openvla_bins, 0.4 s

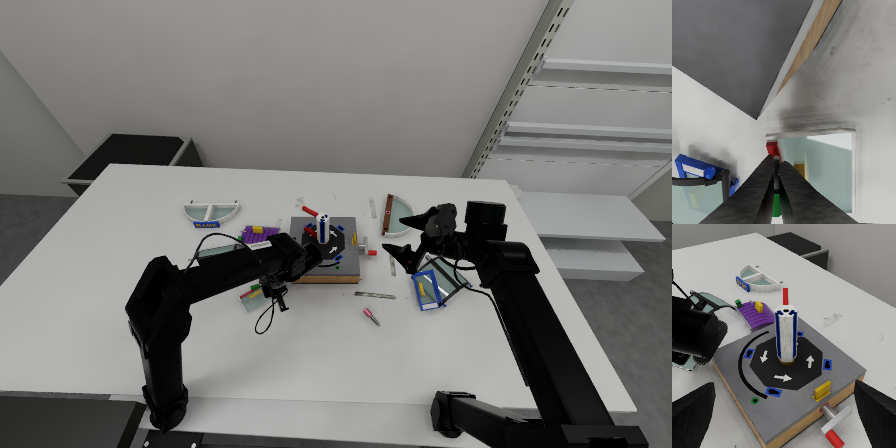R 135 22 621, -78 -17 61, 57 -61 55, 87. L -200 167 762, -48 35 80, 36 91 -18, 5. Camera 739, 3 -64 -77

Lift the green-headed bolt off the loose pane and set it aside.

128 128 128 128 128 128 254 129 113 109 128 128 128 0
